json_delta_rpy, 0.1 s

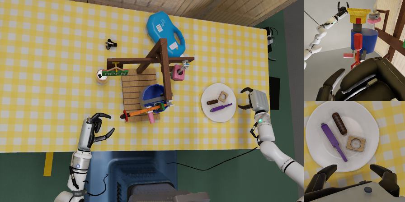R 458 -441 102, 10 25 -96, 97 -25 4, 62, tips -6 59 135, -6 140 142, -14 89 85, -32 88 81, -51 93 79. L 344 203 219, 30 -92 27, 95 31 2, 34, tips 13 67 134, 16 124 141, 20 86 84, 37 87 77, 56 94 73. Camera 347 258 1032, 10 -25 -96, -1 -97 25

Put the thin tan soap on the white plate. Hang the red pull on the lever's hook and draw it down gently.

{"right": {"grip": 0.66}, "left": {"position": {"x": -1.3, "y": 3.0, "z": -0.3}, "grip": 0.39}}
